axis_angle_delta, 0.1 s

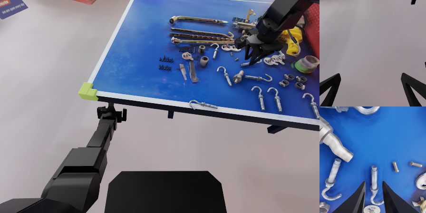R 639 -316 28, 1 1 -100, 97 23 1, 27. L 606 282 -289, 83 11 -55, 1 -98 -18, 99. Base. Camera 219 25 407, 50 0 -87, 0 -100 0

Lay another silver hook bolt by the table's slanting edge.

right position: 0.0 0.0 -1.0; gripper: 2.7
left rotation: 0.33 0.90 -0.28 0.1
base: 0.0 0.0 0.0
